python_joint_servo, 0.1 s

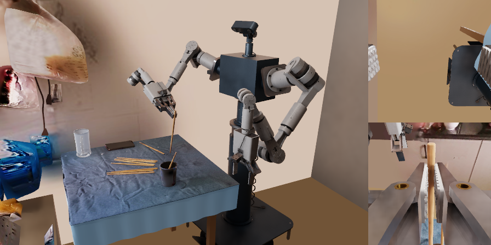R joints -42 101 100 -83 64 93 -48, 488 93 365, 0 90 -44, 100 -2 -4, 6. L joints 43 93 -98 -108 -23 149 -29, 377 425 166, 0 -1 -100, 0 -100 1, 81. Camera 1167 1184 794, -53 -78 -34, -83 56 0
right.servo_j([-0.727, 1.758, 1.746, -1.457, 1.114, 1.616, -0.837])
right.gripper.move(0.006)
left.servo_j([0.751, 1.620, -1.717, -1.888, -0.394, 2.602, -0.515])
left.gripper.move(0.081)

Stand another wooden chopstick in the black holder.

right.servo_j([-0.763, 1.766, 1.737, -1.448, 1.113, 1.588, -0.876])
right.gripper.move(0.000)
